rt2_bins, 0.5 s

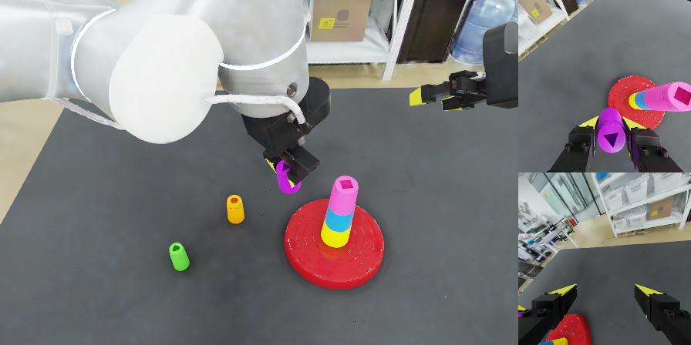R 694 -257 189, 53 53 -66, 34 -85 -40, 85. L 569 -3 152, 14 -17 -97, -77 -64 0, 33. Camera 181 30 592, 66 2 -75, 0 -100 -2

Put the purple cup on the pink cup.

0 128 128 128 128 128 128 0 90 93 166 106 110 129 200
